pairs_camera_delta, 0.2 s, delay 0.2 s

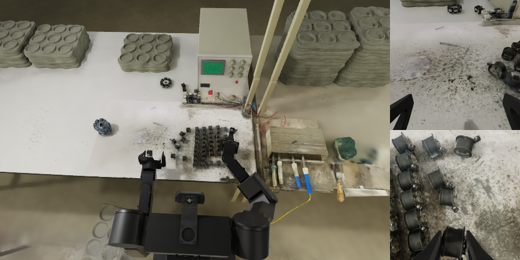R 197 89 1339, 13 -2 99, 97 19 -12, 26. L -231 130 1297, 3 -64 77, 100 4 -1, 99. Camera 1268, -1 -52 -86

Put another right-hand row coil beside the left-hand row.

R: position x=+5 y=-8 z=-9 rotation rx=+1.4 ry=+0.2 rz=-0.7 grip=-13
